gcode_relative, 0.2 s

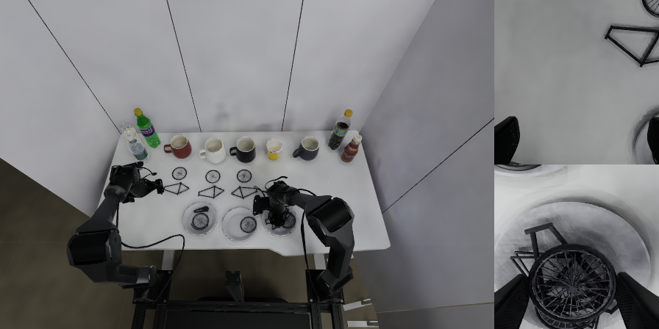R 252 -147 39, -2 -6 -100, 100 -4 -2, 67. L 293 348 145, 15 5 -99, 31 -95 0, 99. Camera -122 -43 1077, 51 1 -86, 1 -100 -1

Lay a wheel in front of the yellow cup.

T1 G91 G1 X0.9 Y-0.6 Z13.4 A0.0 B0.0 C0.0 S61.4
T2 G91 G1 X0.0 Y0.0 Z0.0 A0.0 B0.0 C0.0 S99.4
